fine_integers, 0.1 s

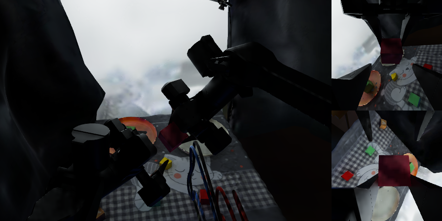R 368 -26 216, 22 48 -85, 72 51 47, 44. L 328 41 211, 68 -68 -29, -72 -51 -48, 77. Camera -69 73 624, 78 -12 -61, -15 -99 0
36804,-2566,21599,-13014,-27157,-8538,4399,32760,4091,21088,19114,-14600,17673,7678

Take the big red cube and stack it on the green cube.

36804,-2566,21599,-13014,-27157,-8538,3853,33757,3217,20787,19158,-14575,17667,7660
